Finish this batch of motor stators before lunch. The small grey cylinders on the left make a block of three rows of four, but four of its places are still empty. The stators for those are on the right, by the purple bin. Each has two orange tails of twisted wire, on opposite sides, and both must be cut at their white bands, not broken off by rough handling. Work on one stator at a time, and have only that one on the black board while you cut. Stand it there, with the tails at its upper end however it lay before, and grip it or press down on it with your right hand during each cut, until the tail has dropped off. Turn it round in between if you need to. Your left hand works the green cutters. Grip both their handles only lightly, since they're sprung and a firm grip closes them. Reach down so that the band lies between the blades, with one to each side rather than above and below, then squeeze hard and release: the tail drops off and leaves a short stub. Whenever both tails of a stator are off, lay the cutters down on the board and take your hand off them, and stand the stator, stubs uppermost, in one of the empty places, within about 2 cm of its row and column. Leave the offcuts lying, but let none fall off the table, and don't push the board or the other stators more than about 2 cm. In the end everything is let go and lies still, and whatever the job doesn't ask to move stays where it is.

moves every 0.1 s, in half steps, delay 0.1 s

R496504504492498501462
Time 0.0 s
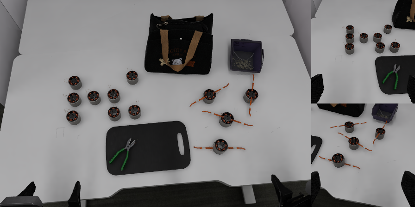C564 R580666285482555582597495525101 L438660277500551586600497501101

R491510509486494503462
R485518517472492504476
R478524522462490505494
R476524526458492505500
R474522528458492505500
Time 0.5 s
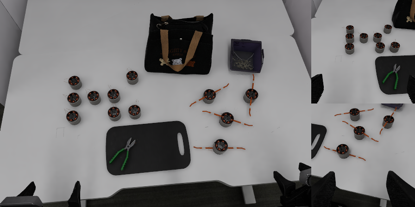C564 R578670287478567570595501530063 L438660277500551586600497501101

R474522530458494503500 L505508518504506500471
R472524532456496501500 L509516537510512501471
R476524532462500497500 L516528557514518501484
R478522530466502497500 L521536568514520503500
R482520529470502496500 L525540572514520505500
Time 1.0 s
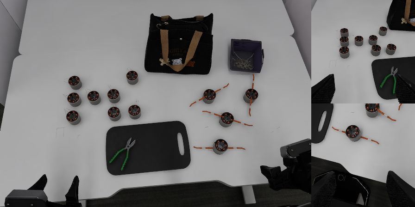C564 R572677291474586544594512532063 L439664282506547588600497494073

R484522531472502494500 L525546568508518507500
R482522531474504494500 L529550564502518506500
R480524531472504494500 L534554561500518504500
R484516523482504497500 L525536542500514502500
R482520525482504495500 L525540536496512502500
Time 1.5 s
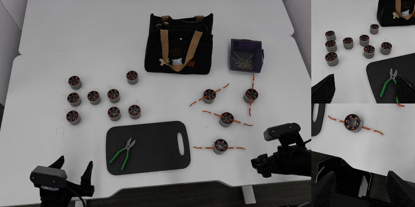C564 R569682296479594526595514528063 L445675295515547587598502482073

R480526527478506494500 L530550534492514503500
R476532532475506492500 L535564539488516505500
R473538538473508490500 L538570535487516507500
R469544542473510488500 L538572531485516507500
R471544540475510488500 L534564525488514505500
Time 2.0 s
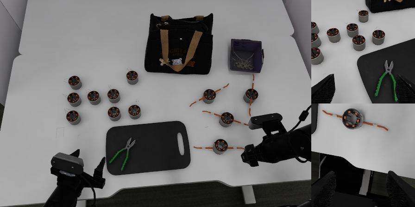C564 R564688300484598509597513522063 L451688301523556580596503471073

R471550542475512488500 L535564519488514505500
R469556546477514486500 L535568515488516505500
R469556546479514486500 L533566510488516503500
R469558544483514487500 L534560505488516501500
R471554540485514487500 L532554500490514499500
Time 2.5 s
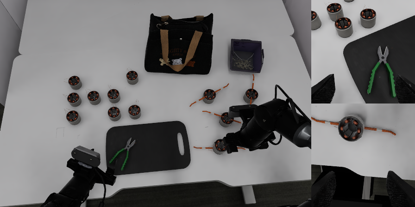C564 R558699308493599491599508511063 L457703304527565571592504461073

R473550536489512489500 L528548498492512499500
R480542531491510491500 L522540498494510500500
R484534525492508493500 L518532497496508500500
R486528521494506494500 L516526495496506500500
R489524517496504494500 L514522495496506500500
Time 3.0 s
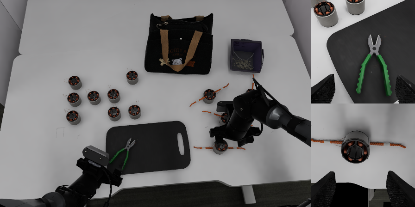C564 R553708314498599484600502503063 L461712304531570564589502455073

R491522513498504494500 L510520495496506500500
R493520512498504496500 L508518497
R493518512 L508516497
R493518514498502496500 L508514497498504500500
R493516512 L508514497
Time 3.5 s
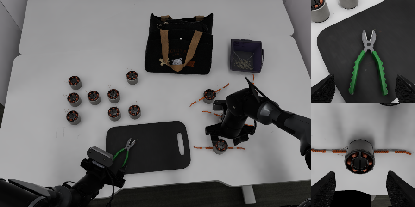C564 R551712317499598482600500500063 L464716304533571562588500453073

R495512508 L504510496
R500508506 L504506498
R502506504
R502506504
R502506504
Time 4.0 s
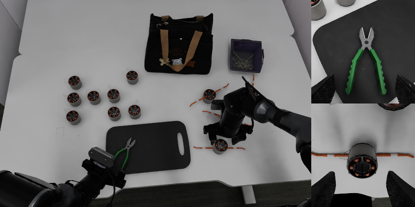C564 R550713317500598482600500499063 L464717304533572561588500452073

R502506504
R502504502
hold
hold
hold
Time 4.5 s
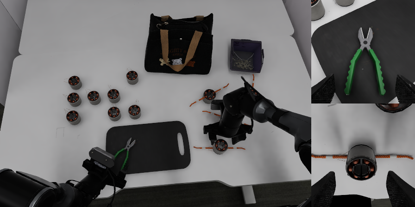C564 R551713318501598482600499499063 L464717304534572561587500452073

R498516498498502500500
R498530494
R499536492
R501526490
R501524488
R501522486
